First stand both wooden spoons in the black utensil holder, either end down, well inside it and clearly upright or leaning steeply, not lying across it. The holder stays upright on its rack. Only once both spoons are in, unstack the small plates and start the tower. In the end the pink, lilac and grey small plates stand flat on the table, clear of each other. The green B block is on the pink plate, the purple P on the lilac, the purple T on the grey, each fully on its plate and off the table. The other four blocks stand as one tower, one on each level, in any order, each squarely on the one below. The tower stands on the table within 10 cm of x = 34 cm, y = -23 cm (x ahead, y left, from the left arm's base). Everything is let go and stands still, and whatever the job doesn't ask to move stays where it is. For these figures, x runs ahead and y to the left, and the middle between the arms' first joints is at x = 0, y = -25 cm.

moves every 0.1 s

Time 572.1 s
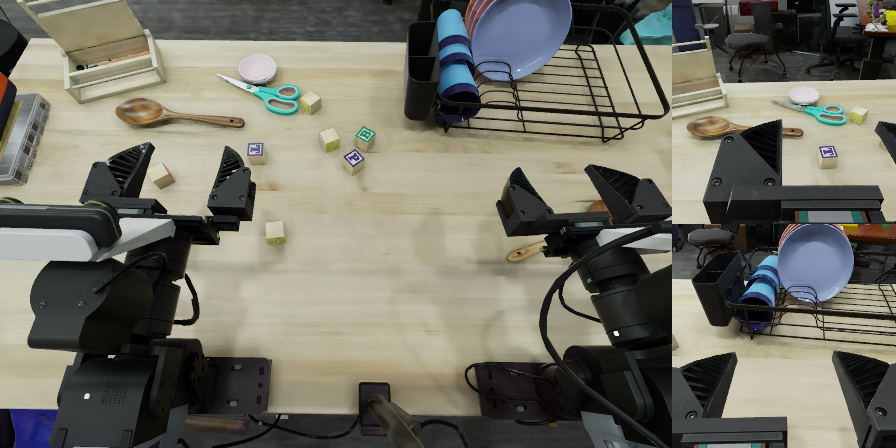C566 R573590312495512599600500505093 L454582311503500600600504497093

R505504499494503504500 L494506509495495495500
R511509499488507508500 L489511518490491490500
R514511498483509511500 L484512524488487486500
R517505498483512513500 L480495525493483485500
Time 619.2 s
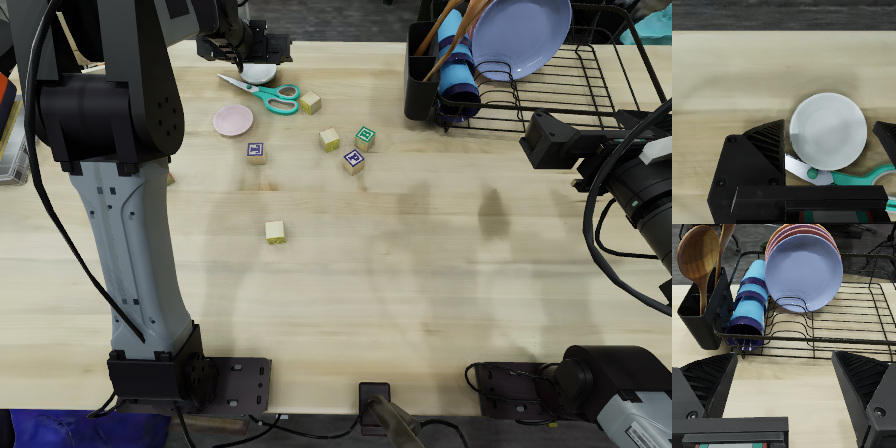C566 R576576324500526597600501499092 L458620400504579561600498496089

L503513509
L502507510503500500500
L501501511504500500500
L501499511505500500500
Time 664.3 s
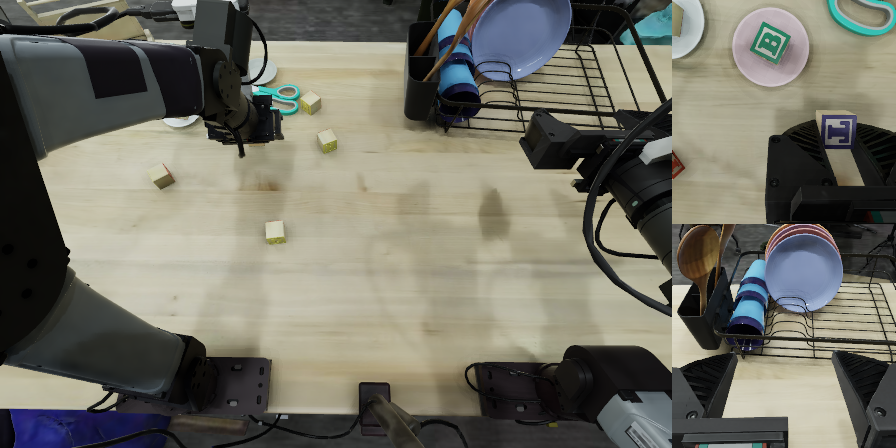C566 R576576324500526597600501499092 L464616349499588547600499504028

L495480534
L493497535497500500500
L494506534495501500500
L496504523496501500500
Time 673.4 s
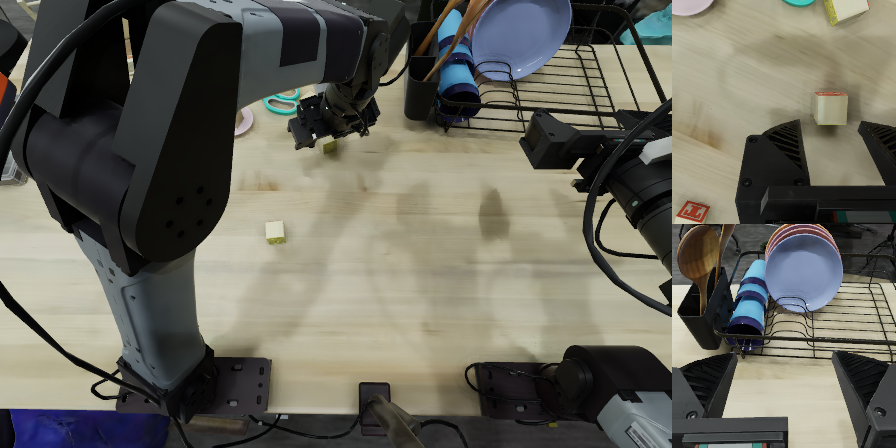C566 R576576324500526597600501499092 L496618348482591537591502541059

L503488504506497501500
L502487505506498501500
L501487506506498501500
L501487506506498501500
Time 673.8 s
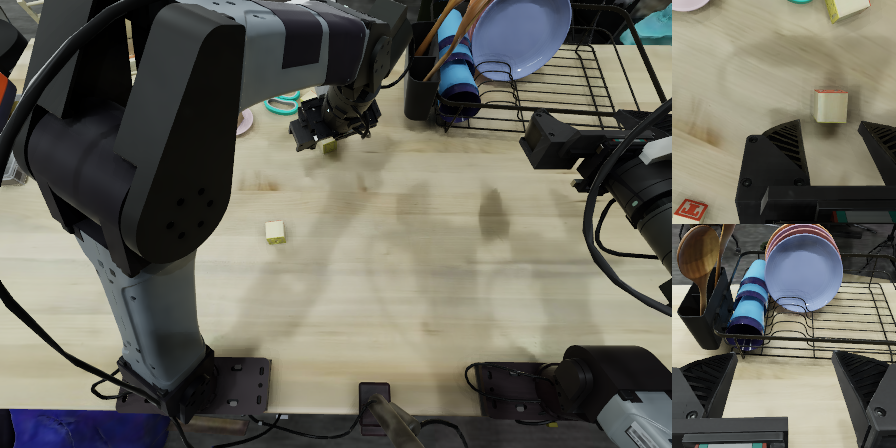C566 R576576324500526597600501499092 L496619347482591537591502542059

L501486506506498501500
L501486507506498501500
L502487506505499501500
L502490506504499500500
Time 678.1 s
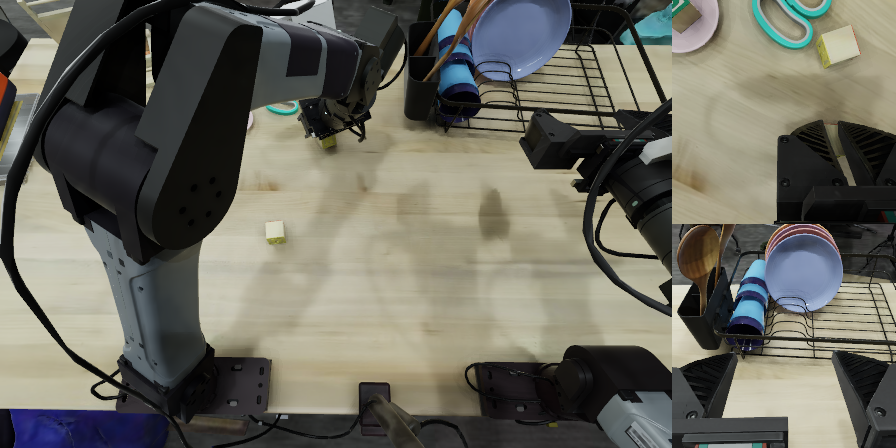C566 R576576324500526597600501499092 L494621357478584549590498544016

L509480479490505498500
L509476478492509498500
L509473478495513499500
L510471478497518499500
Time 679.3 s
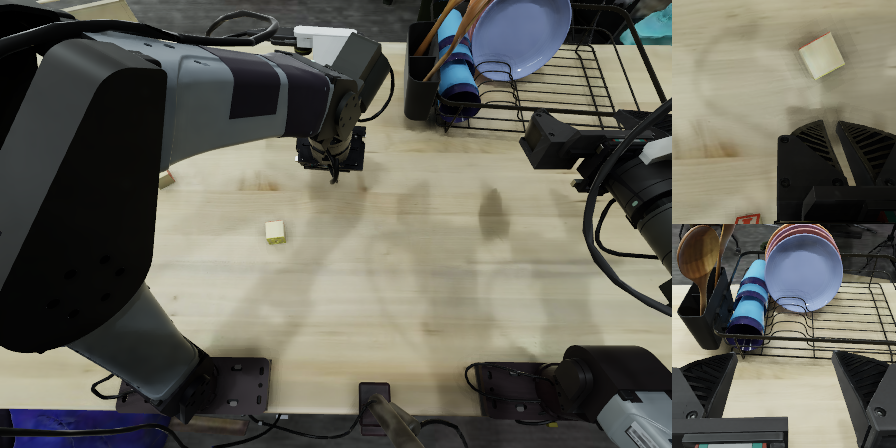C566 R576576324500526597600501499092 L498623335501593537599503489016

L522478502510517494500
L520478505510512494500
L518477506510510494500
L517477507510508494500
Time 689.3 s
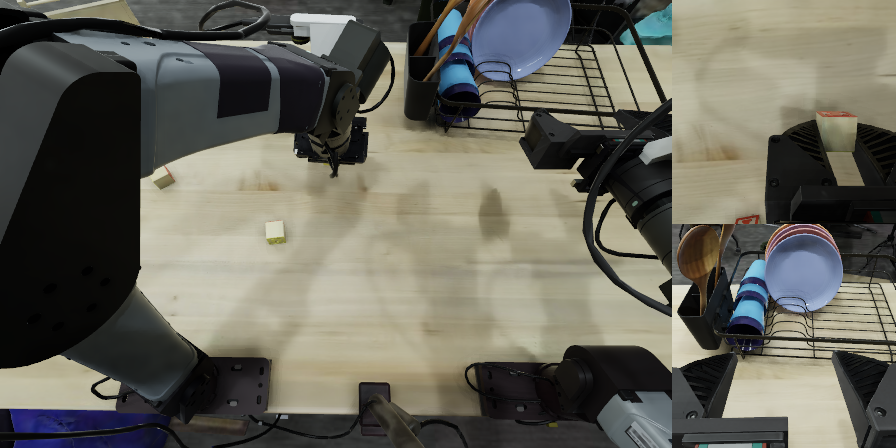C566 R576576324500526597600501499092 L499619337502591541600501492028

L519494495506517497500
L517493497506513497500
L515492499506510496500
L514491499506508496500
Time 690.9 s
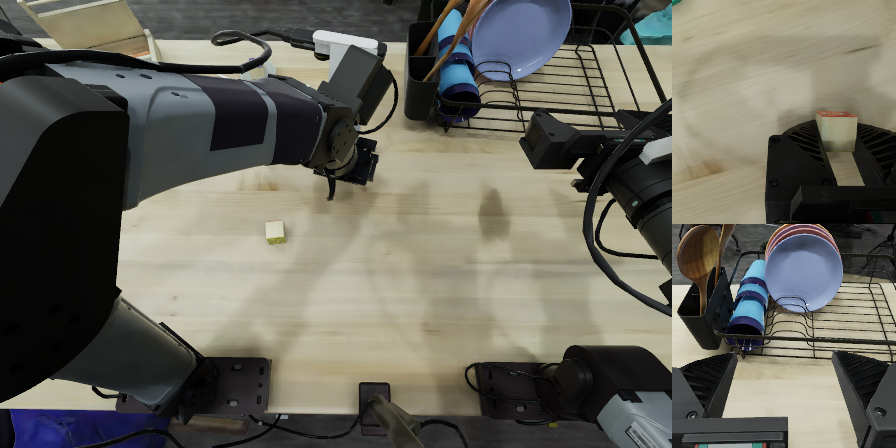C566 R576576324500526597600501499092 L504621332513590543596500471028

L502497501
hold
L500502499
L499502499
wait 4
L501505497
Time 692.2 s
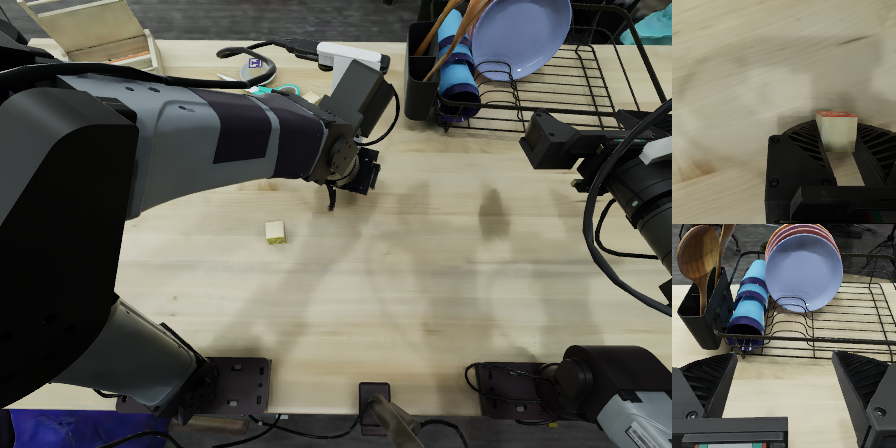C566 R576576324500526597600501499092 L506624330515589543595499468028

L501514502
L500514502
L499515501
L499514500
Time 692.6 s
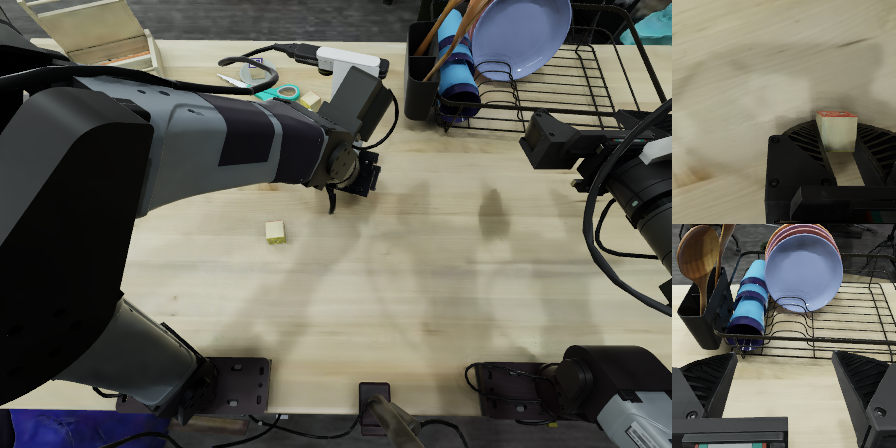C566 R576576324500526597600501499092 L506625330516588544595499468028

L499512500
L498511499
L498510499498498501500
L497511498498498501500
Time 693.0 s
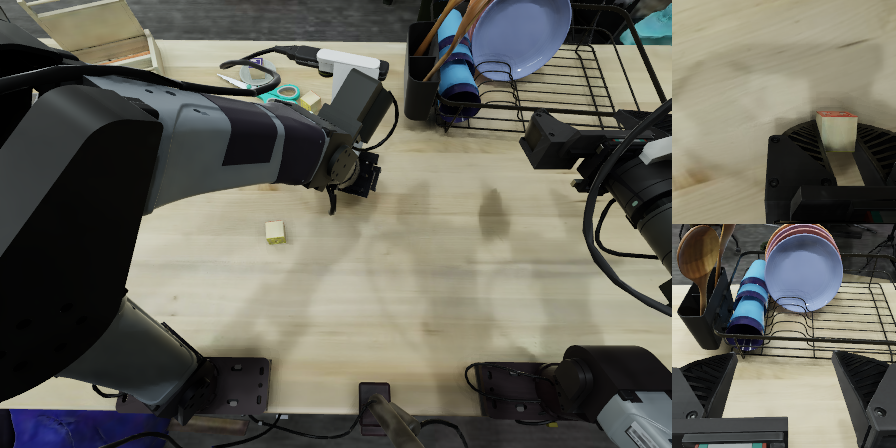C566 R576576324500526597600501499092 L506626330516588544595499469028

L498509499498498501500
L498505499
hold
L499500501500499501518
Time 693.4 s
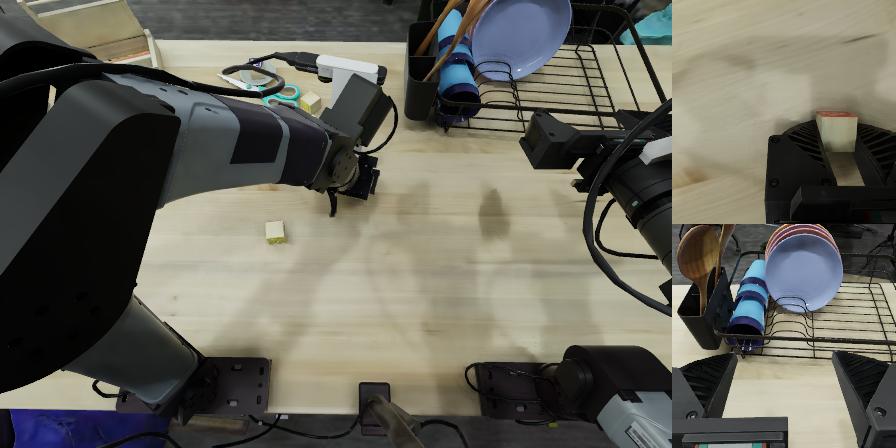C566 R576576324500526597600501499092 L506628330515589543595498470031

L499500501500500501518
L499500501500500501512
hold
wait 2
L500490501
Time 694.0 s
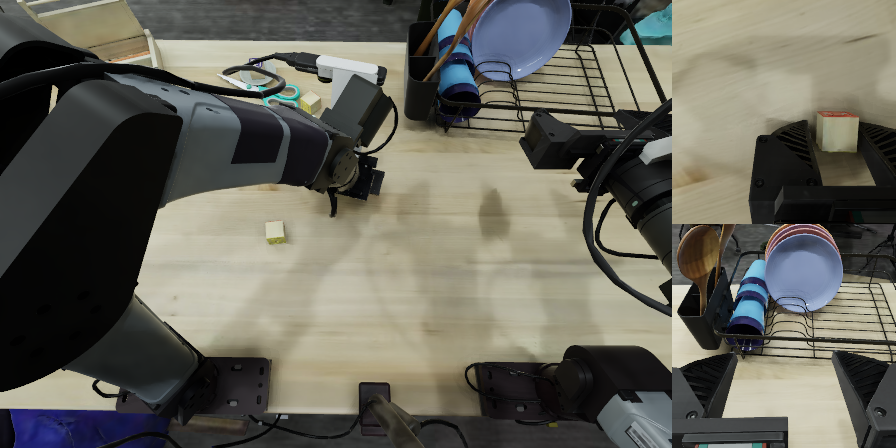C566 R576576324500526597600501499092 L506628330514589543596499471045

L500481501
L500465500500500500511
L500450500501500499512
L494447495502497499510
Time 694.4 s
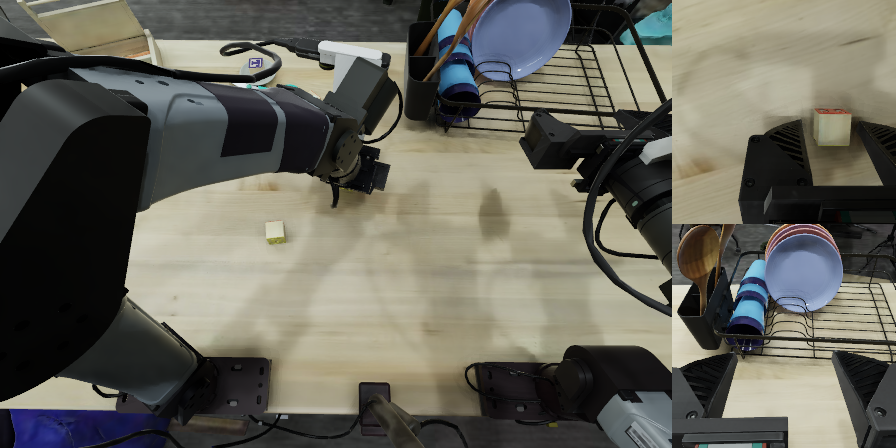C566 R576576324500526597600501499092 L506624330513590542596500471056

L488451489502495499500
L476470476500490500500
L468484468499486501500
L468493468498486501500
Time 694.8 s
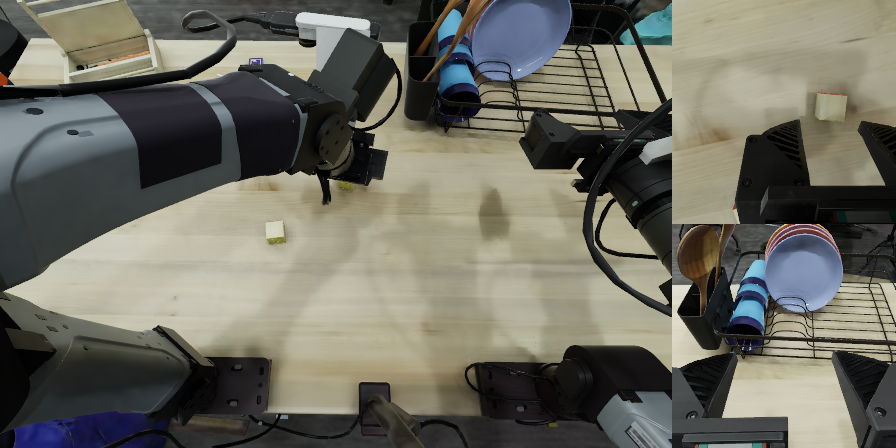C566 R576576324500526597600501499092 L501611325511588546598499479059

L465498466498485501500
L464498467498484501500
L461497464499483500500
L461499464500483500500
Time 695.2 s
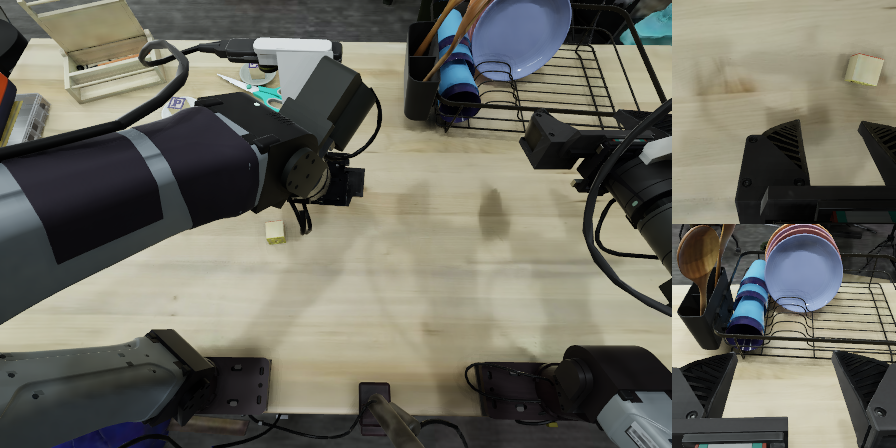C566 R576576324500526597600501499092 L491611316504589546600499493059

L462502467500484500500
L466505470499486501500
L471505475499488501500
L479503483499491501500
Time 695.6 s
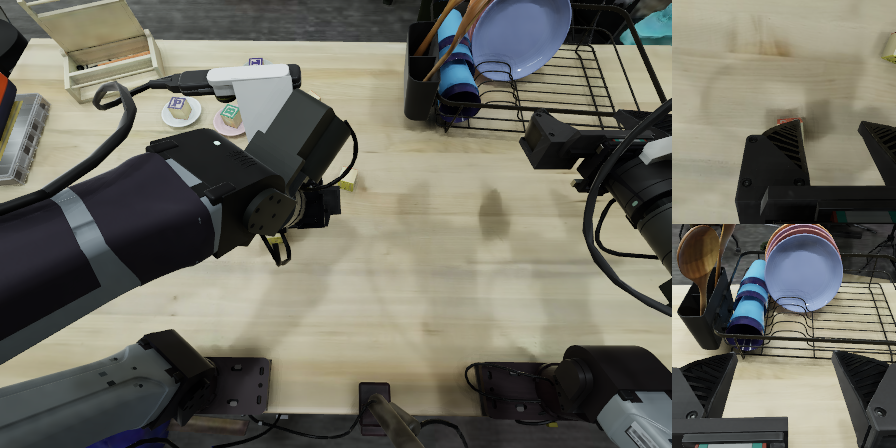C566 R576576324500526597600501499092 L483612308498589546600499506059

L482504485499493501500
L484505486500495501500
L484506485500495502500
L485505487500496501500
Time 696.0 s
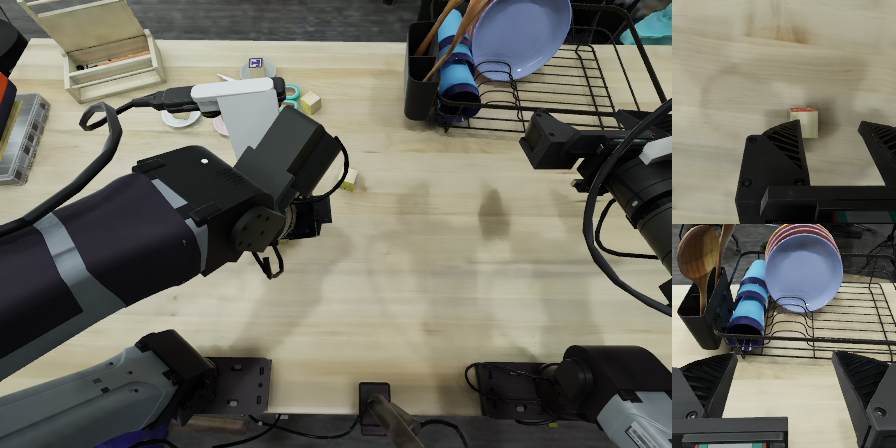C566 R576576324500526597600501499092 L480613305496589545600499510059

L487503489500496501500
L487504489500497501500
L487504490500497501500
L487504490500497501500
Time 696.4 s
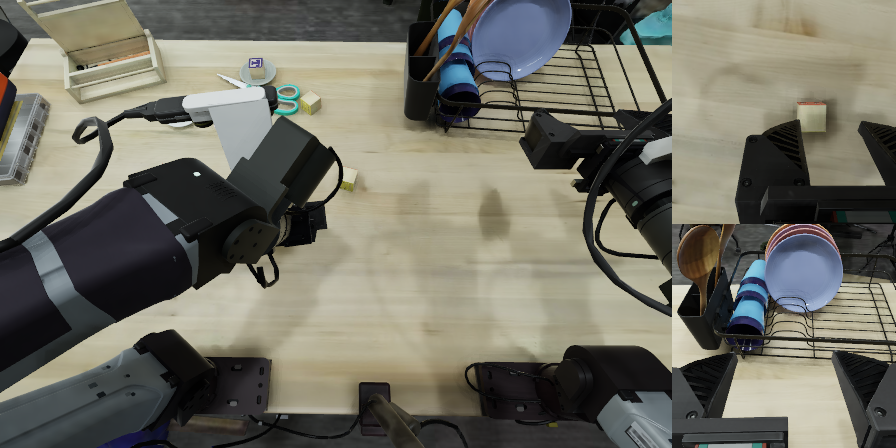C566 R576576324500526597600501499092 L478614303496589545599499512059

L488503491500497501500
L490502493
L491501494
L492501495
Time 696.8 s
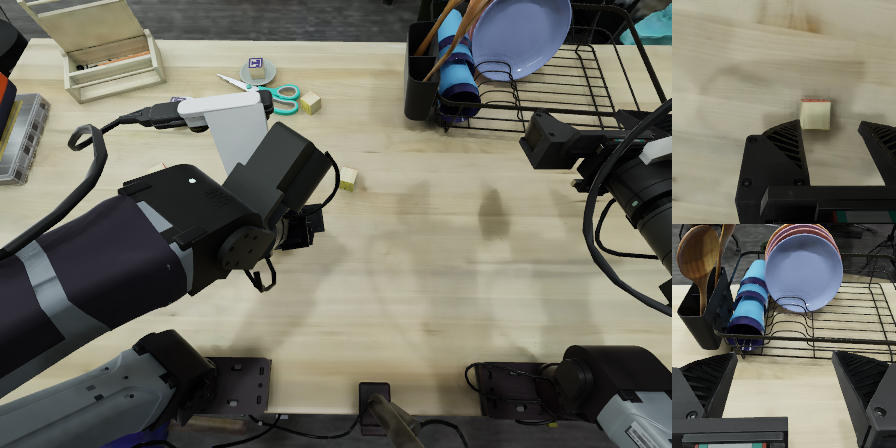C566 R576576324500526597600501499092 L477614302495589546599499513059

L492501495
L493501495
L493501495
L493501495
L495501497
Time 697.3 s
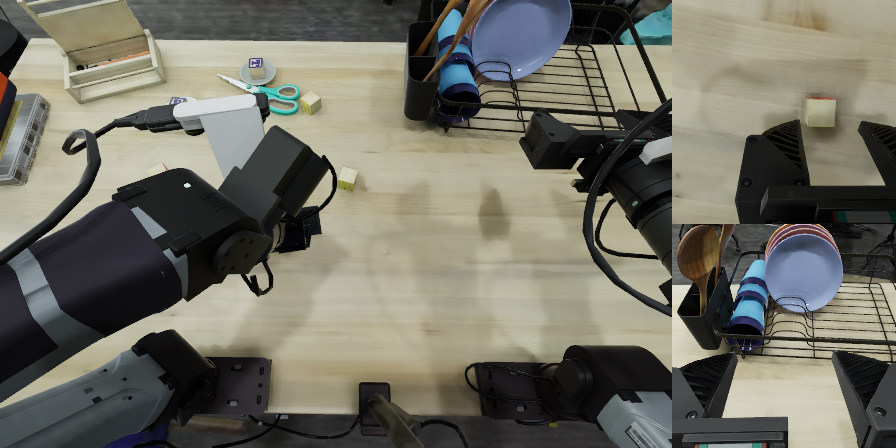C566 R576576324500526597600501499092 L476615301494589546599499514059

L497501498
hold
hold
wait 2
L500507502500500500494
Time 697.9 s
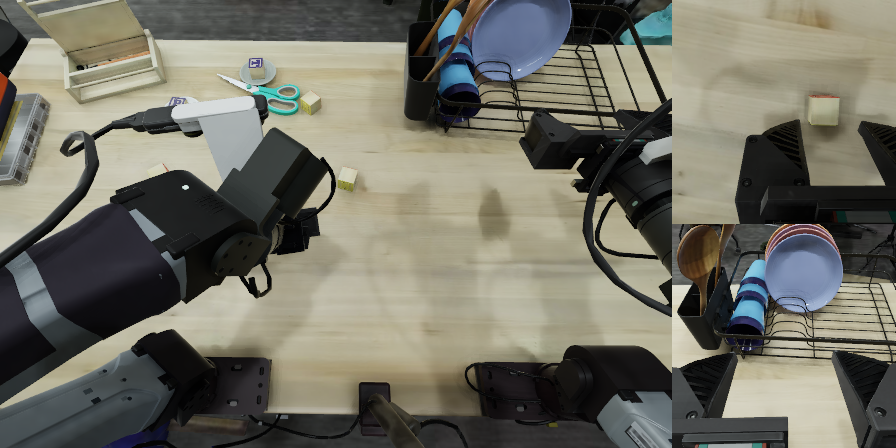C566 R576576324500526597600501499092 L475615301494589545599500514059

L500514504500501500494
L501521506500501500493
L504524509
L507521511502503498500
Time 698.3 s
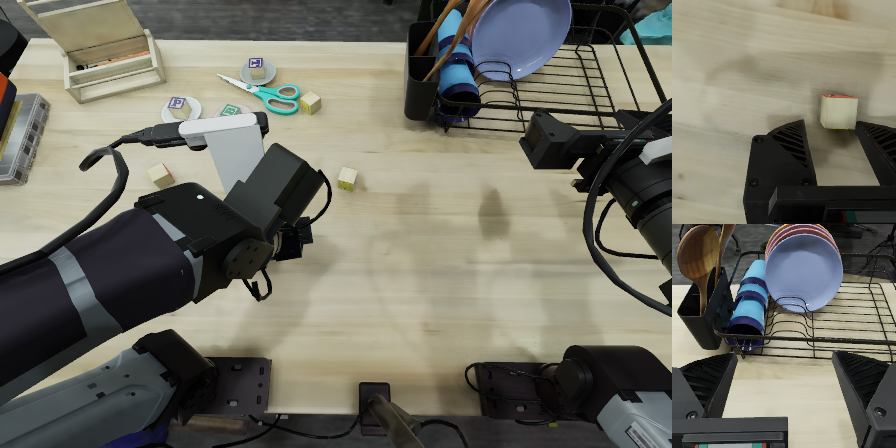C566 R576576324500526597600501499092 L473622300491590543599503516051

L508517513503503497500
L510511513503503497500
L511507512503503497500
L511505509502503497500
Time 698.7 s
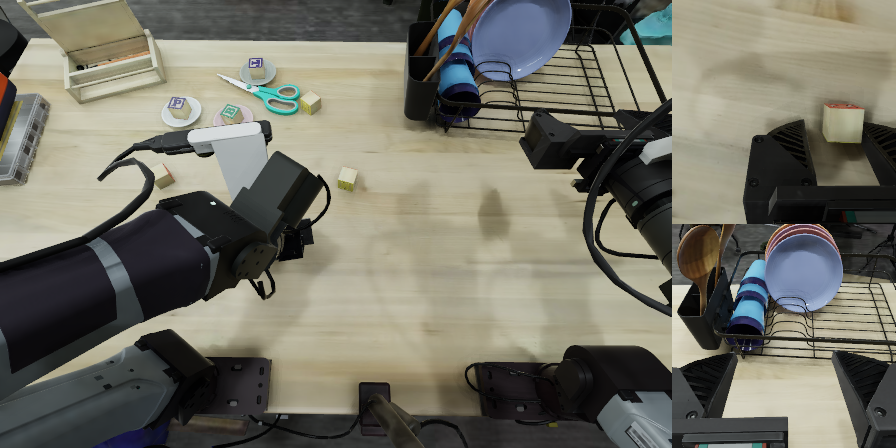C566 R576576324500526597600501499092 L473626302491589544599502516051

L509504507502503497500
L508503505501503498500
L507502504501503498500
L507501504501503498500
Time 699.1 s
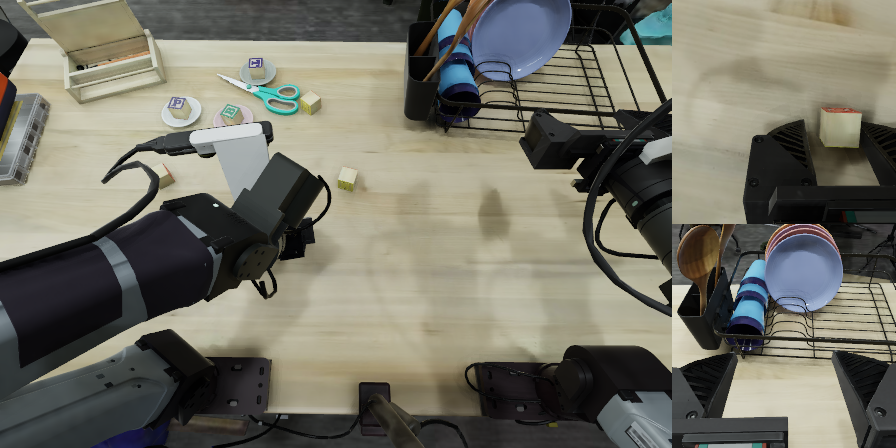C566 R576576324500526597600501499092 L474627303492589545599502515051

L506501503500503498500
L506501503500502498494
L506501502500502498494
L505501501500502498488
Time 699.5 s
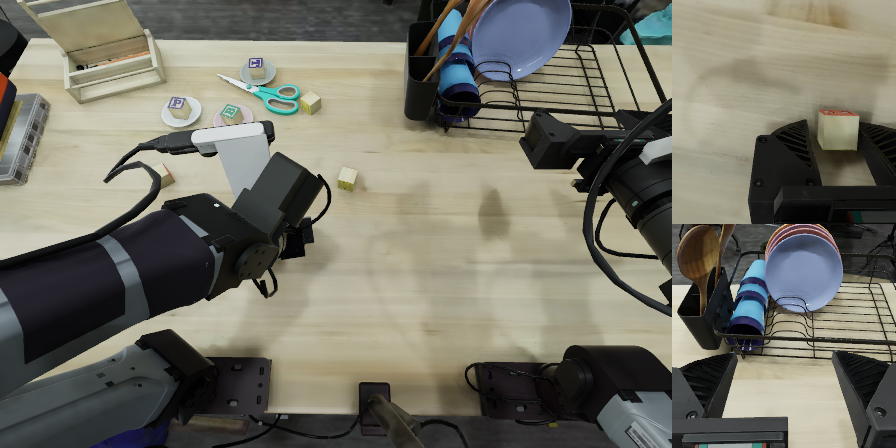C566 R576576324500526597600501499092 L474627303493589545599501514044

L504500501500501499488
L503500500500501499488
L501500499499500500488
L501500499500500500488
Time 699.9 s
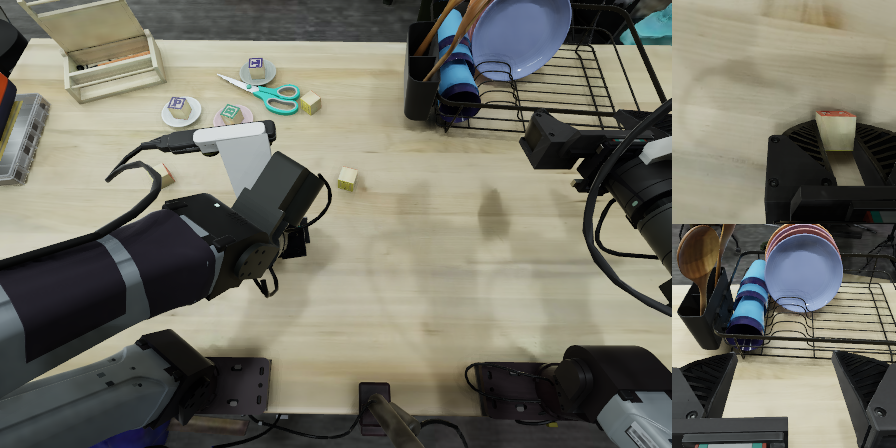C566 R576576324500526597600501499092 L475627304494589545599500513028

L501500500500500500488
L500500500500500500494
L499500500500500500494
L500491500500500500494
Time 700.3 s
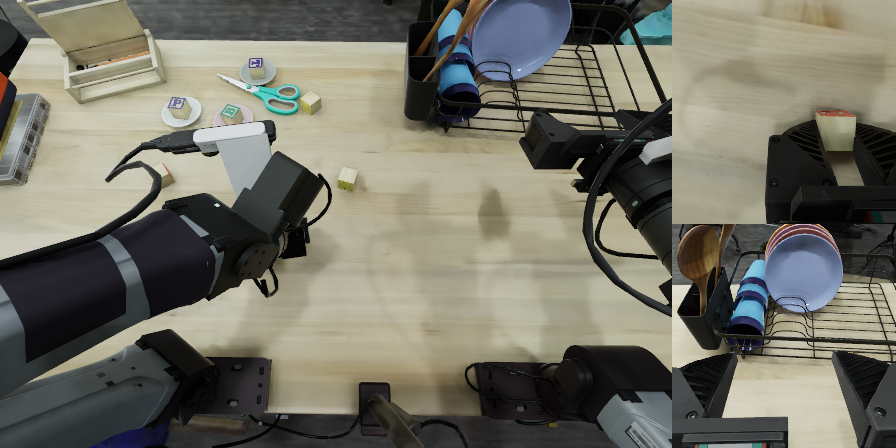C566 R576576324500526597600501499092 L475627304494589545599500513028

L500482500500500500504
L502466501
L504452504501501499500
L511456509501506499500
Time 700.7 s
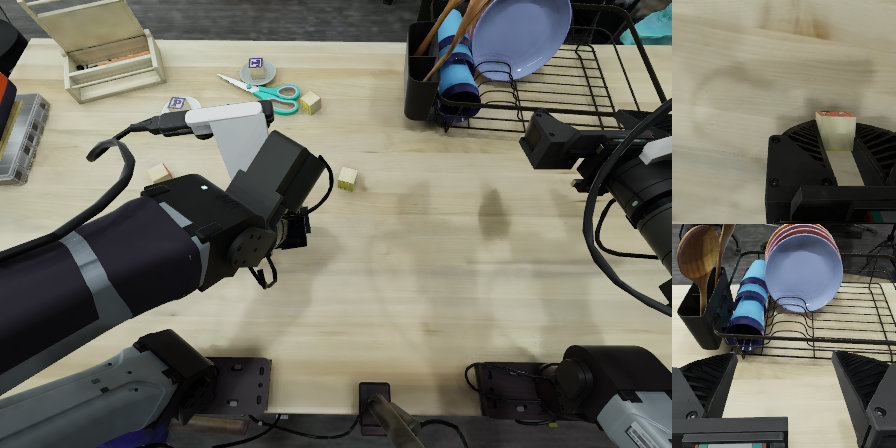C566 R576576324500526597600501499092 L476618306496588547599498513028

L515468510499510501500
L522485513497516503500
L529492518497521503500
L525494516498518502500
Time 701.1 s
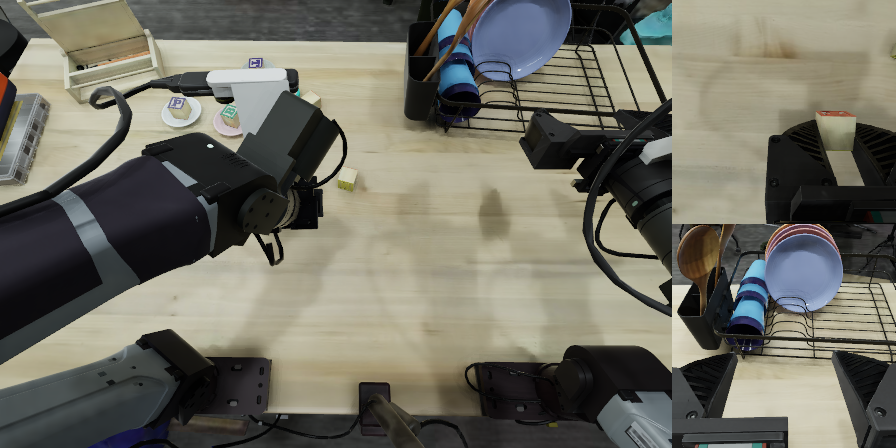C566 R576576324500526597600501499092 L482614310500590544600501499028

L530492521501518499500
L532490525503517498500
L534490528503517497500
L529490525504514497500
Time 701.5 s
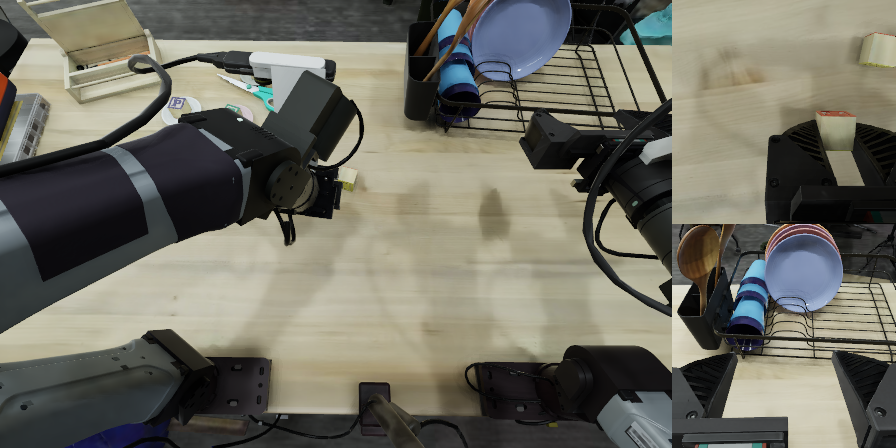C566 R576576324500526597600501499092 L490614315506591542599501483028

L526491522504511497500
L522492519504508497500
L521493518503506498500
L518493517503505498500
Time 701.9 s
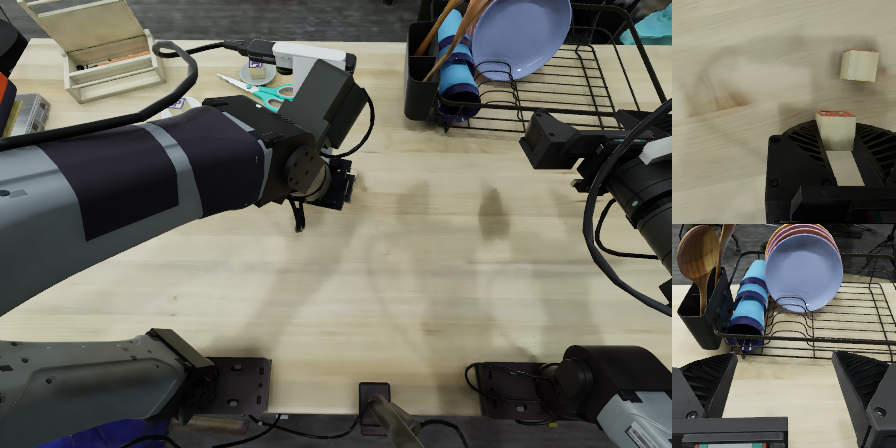C566 R576576324500526597600501499092 L494615318509591541597501476028

L517492516504504497500
L516492514504504497500
L516492513504504497500
L515492512503504497500
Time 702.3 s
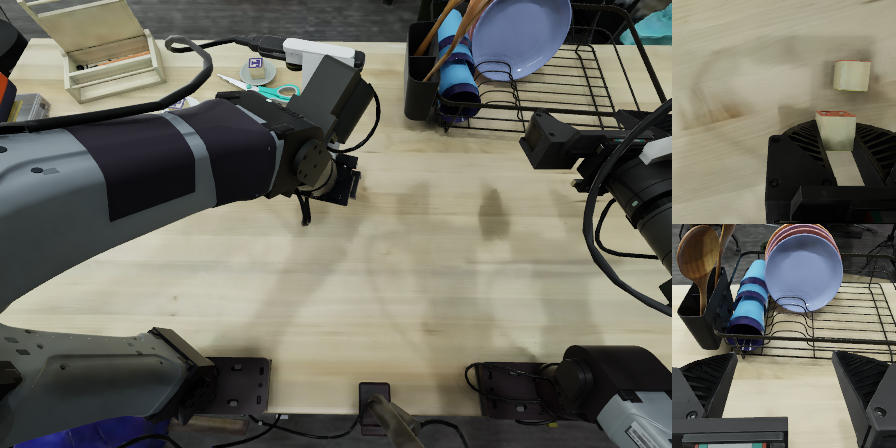C566 R576576324500526597600501499092 L497616320511590541596501473028

L514492512503503497500
L513492512503503498500
L512491511503502498500
L510491509503502498500
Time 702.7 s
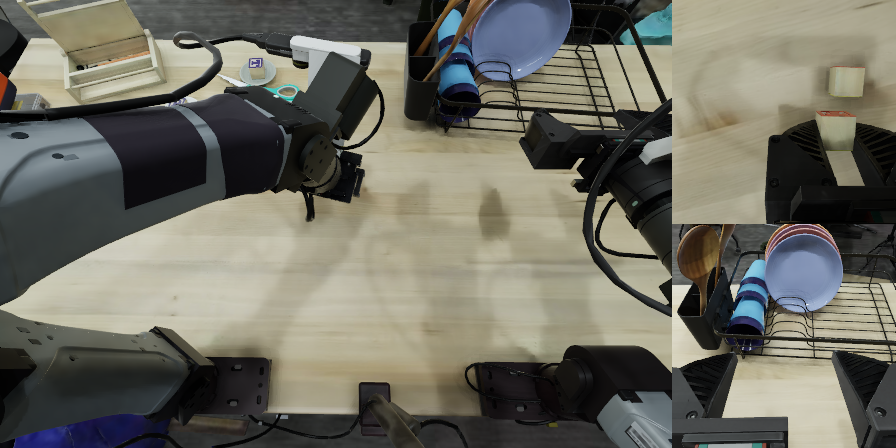C566 R576576324500526597600501499092 L498616321512591541596500472028

L509491508503502497500
L508491508503501497500
L508491508503501497500
L507492507503501498500
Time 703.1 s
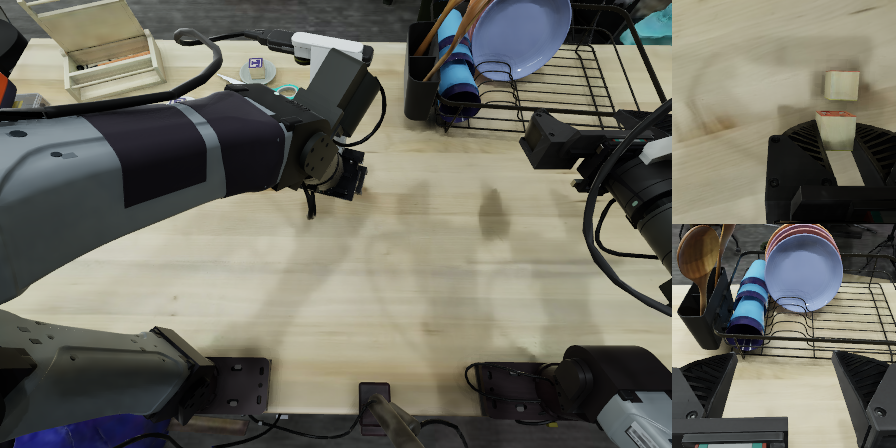C566 R576576324500526597600501499092 L499615322513590542596500471028

L505494505
L502498502
hold
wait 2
L505503505
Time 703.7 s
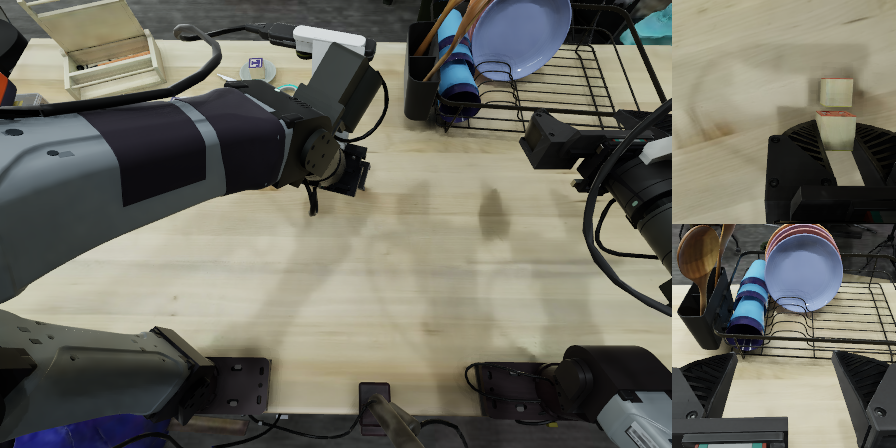C566 R576576324500526597600501499092 L500614324514589543596499470028

L509505510
L513506515
L514506517
L512507515
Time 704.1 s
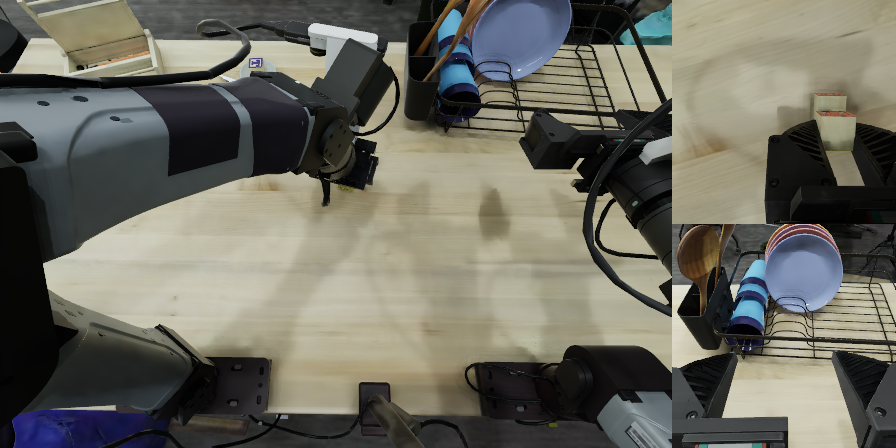C566 R576576324500526597600501499092 L504616327514589543595499470028

L509509512
L504510506
L502510504
L501508502
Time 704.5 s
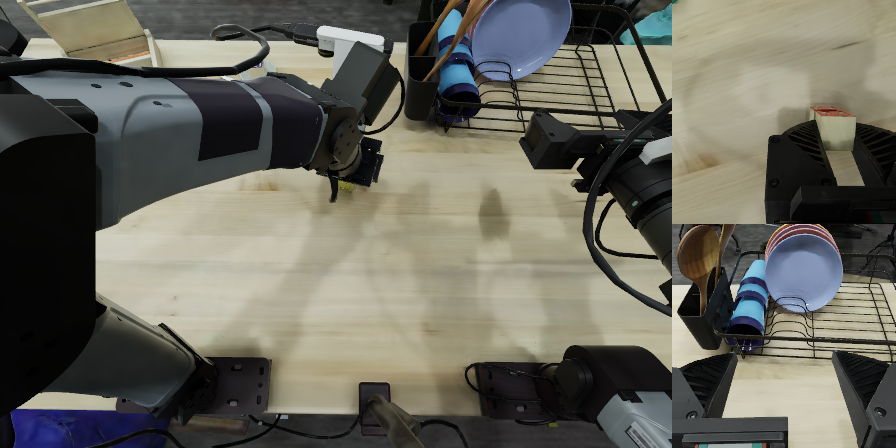C566 R576576324500526597600501499092 L506618330515589543595499469028

L499508501
L498508499
L496509497
L496509496
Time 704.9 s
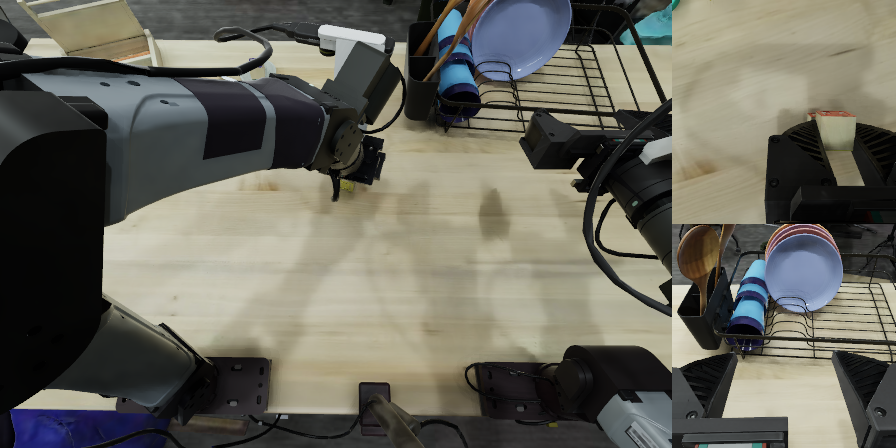C566 R576576324500526597600501499092 L507618331516588544595499469028

L495509495
L495510495
L494510494
L495510494
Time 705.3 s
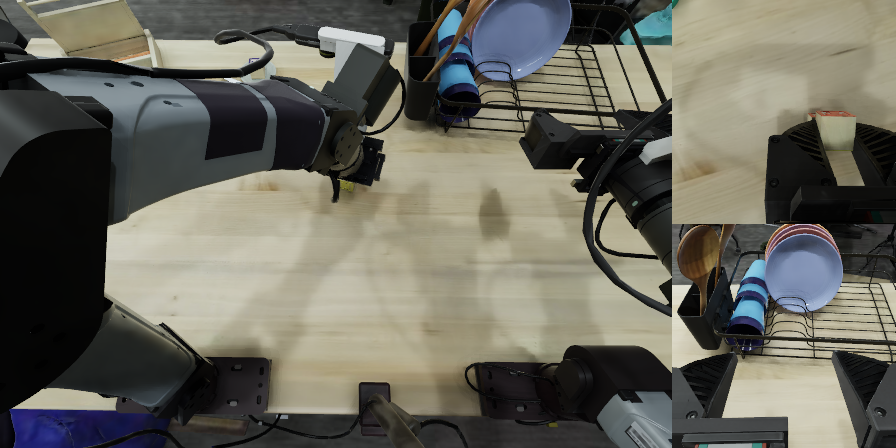C566 R576576324500526597600501499092 L507619331515588544595499469028

L495507495
L497503499500499500518
L498503499500499500518
L498502499500499500512
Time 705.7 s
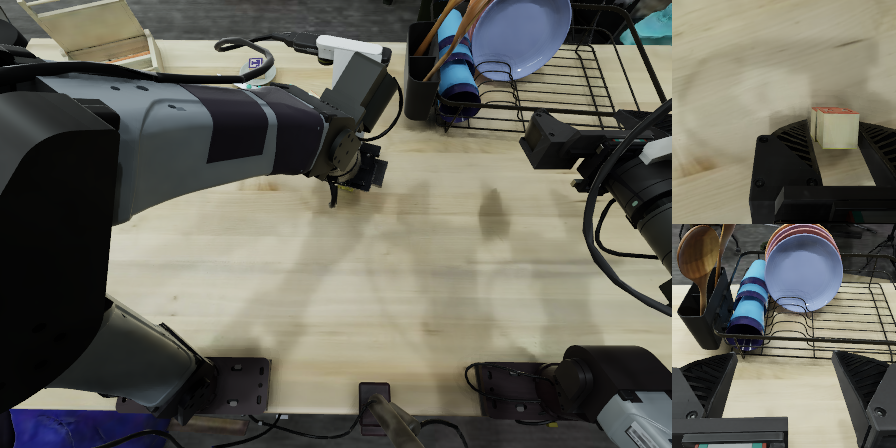C566 R576576324500526597600501499092 L506621330515589543595499470045

hold
L500498502
L500498501
L500488501500500500505
L500477501500500500505
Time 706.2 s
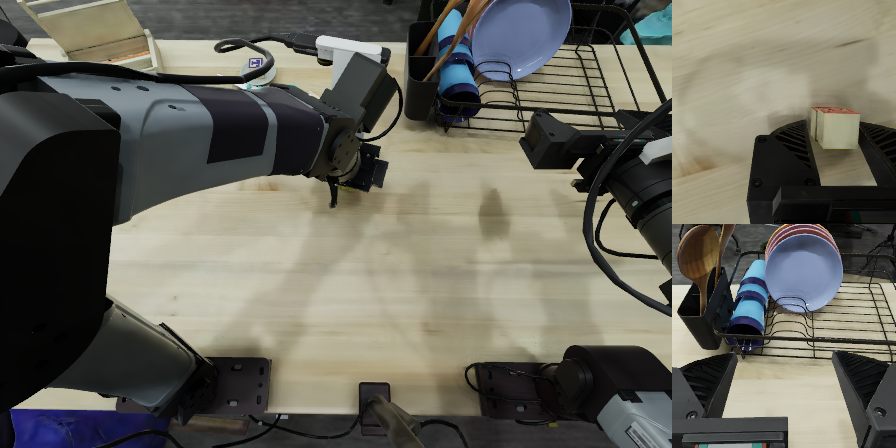C566 R576576324500526597600501499092 L506621329514589543595499470048

L499459502500500500510
L500441503501500500508
L497441510502503499507
L491451515502506500500
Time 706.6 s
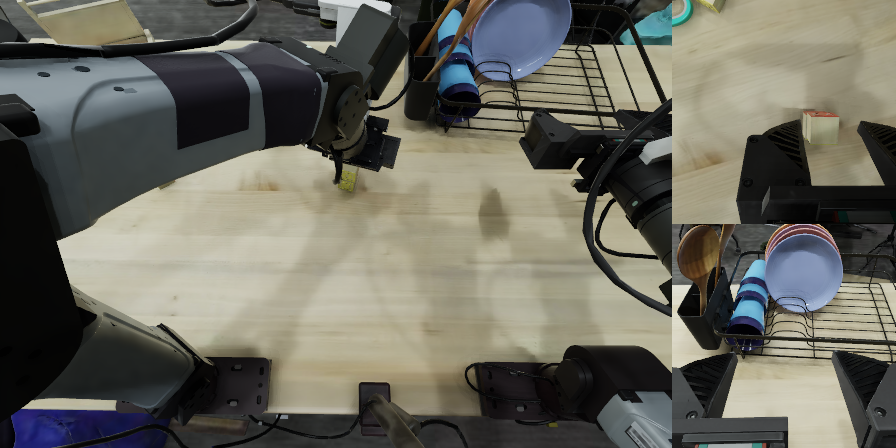C566 R576576324500526597600501499092 L507608333516588545595498470059

L482475522499510501500
L477492527498514502500
L482500530498516501500
L487505531498519501500
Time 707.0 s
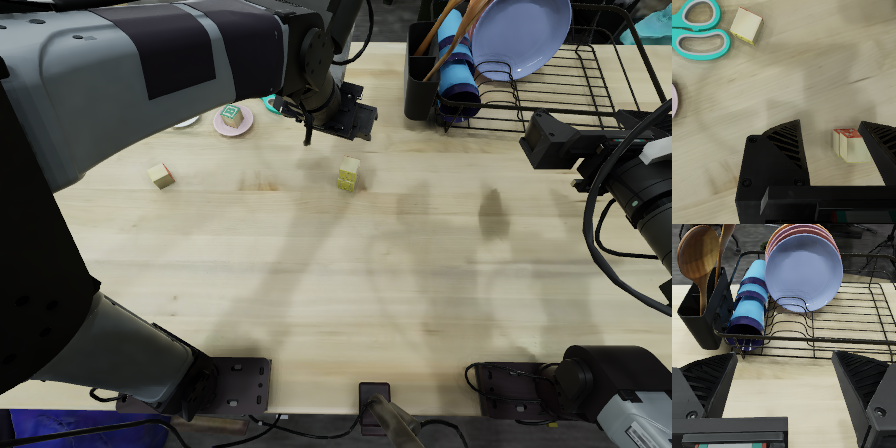C566 R576576324500526597600501499092 L499605342517588544594500465059

L491503533499521500500
L491499537500522499500
L494496529501519499500
L495498528501519499500
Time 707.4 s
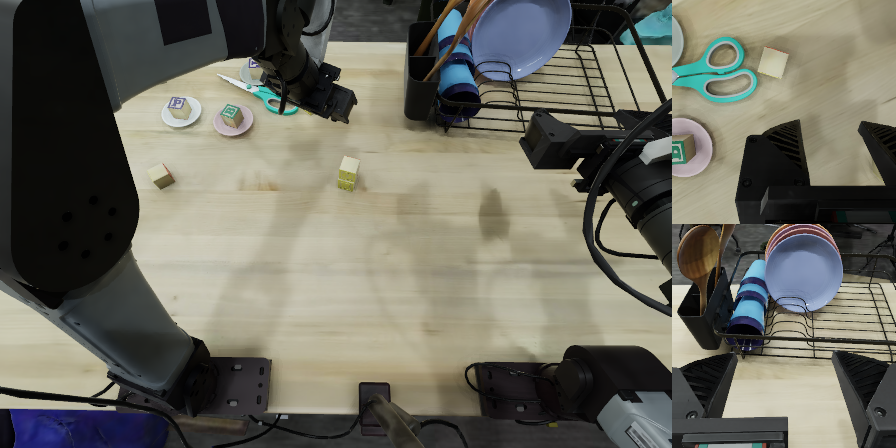C566 R576576324500526597600501499092 L493608355522589540587501451059

L495502526500519499500
L494504530499518498500
L492505526499516498500
L493505518499513498500
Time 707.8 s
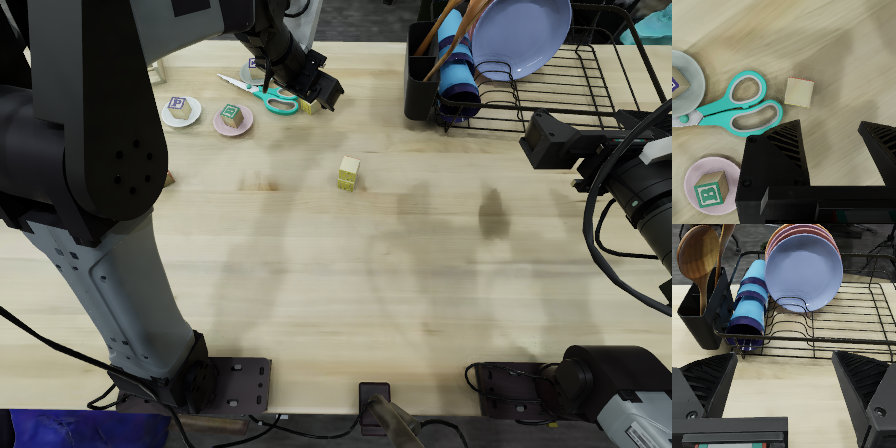C566 R576576324500526597600501499092 L489611365526589538581501442059

L498504512499512498500
L501502510499511497500
L502501509499509497500
L500501507499507497500
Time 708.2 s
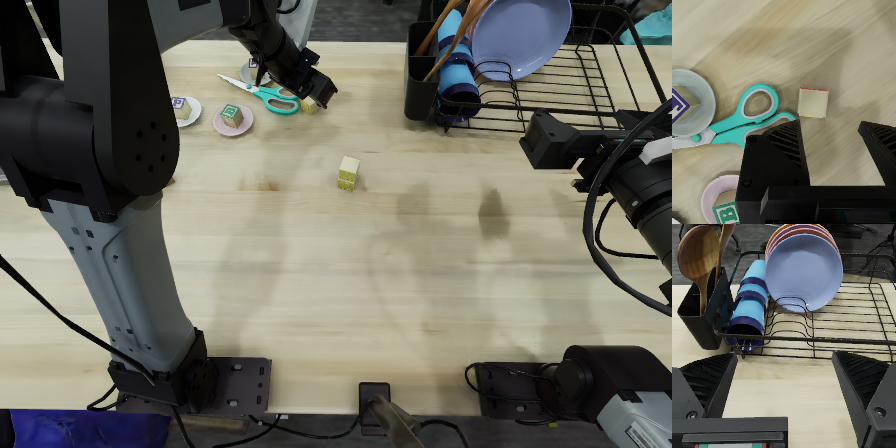C566 R576576324500526597600501499092 L487614369529589535577501436059

L500501506499506497500
L501500506499506497500
L501499505500506497500
L501499504499505497500
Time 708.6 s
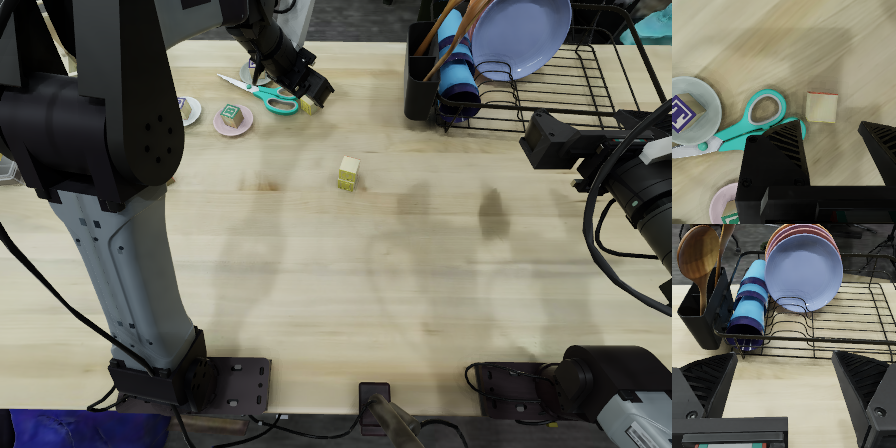C566 R576576324500526597600501499092 L486615371530589535575501434059

L501499504499505497500
L502498504499504497500
L503498501499504497500
L503496499499503497500
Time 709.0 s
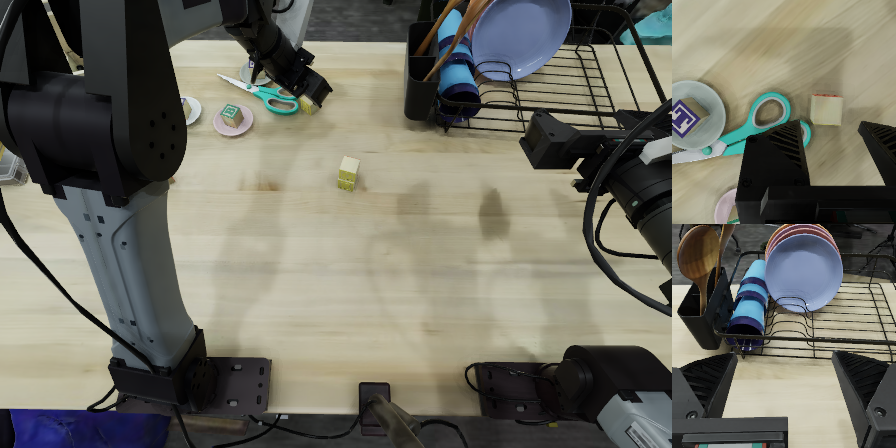C566 R576576324500526597600501499092 L486616373530589534574501433059

L503496499499503497500
L503496499499503497500
L503496499499503497500
L503496500499503497500
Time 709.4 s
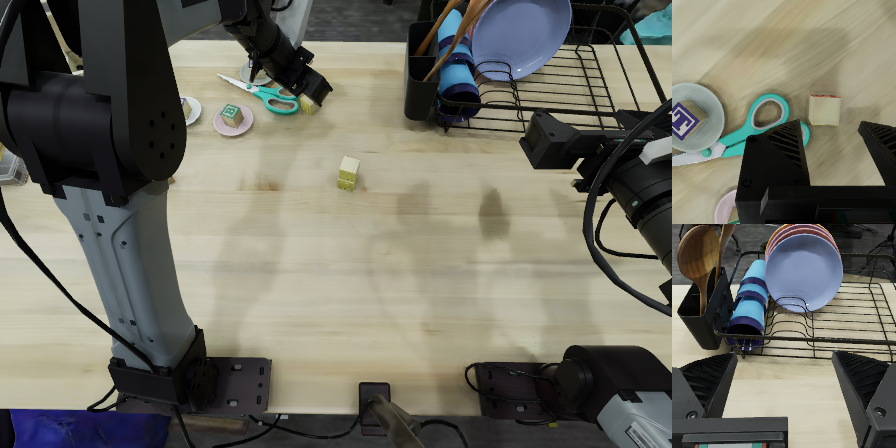C566 R576576324500526597600501499092 L486615373532589534573500432059

L502498499
L502500499
L501501498
hold
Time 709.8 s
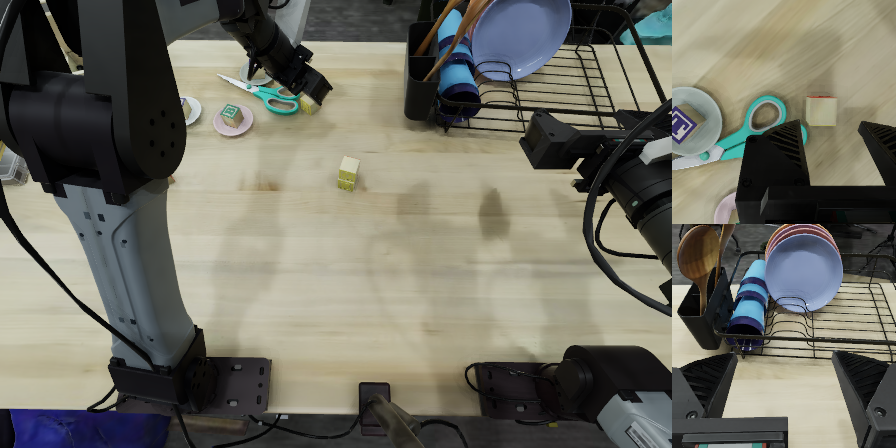C566 R576576324500526597600501499092 L487615372534588532572498430059

hold
hold
hold
L500506502501499501494
L501514503501500501494
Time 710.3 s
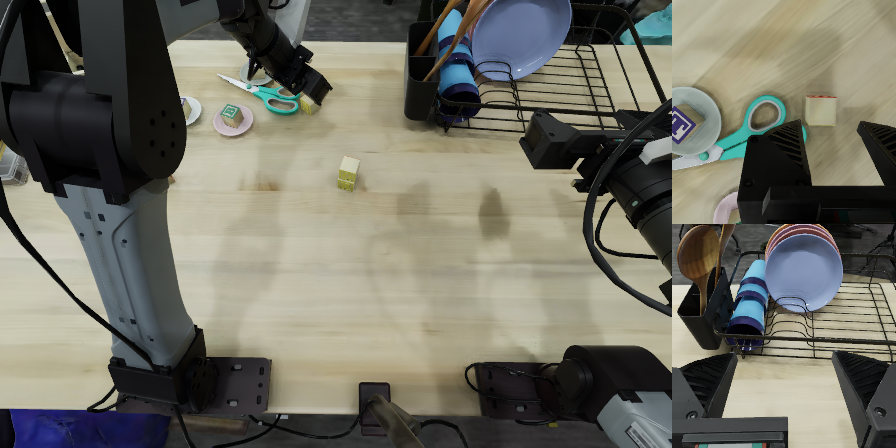C566 R576576324500526597600501499092 L487615372534589532572498430057

L502522505501500501493
L503530505
L503531503
L503528502
